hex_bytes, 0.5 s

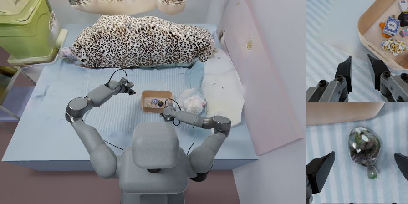R 137 1325 642, 4 95 31, 99 0 -12, 83. L -155 1193 816, 40 83 39, 70 0 -72, 22. Camera 1383, 1 86 51, 100 -1 0

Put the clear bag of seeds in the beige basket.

7FF7FE9D08067F68234C3800800800800800800C59
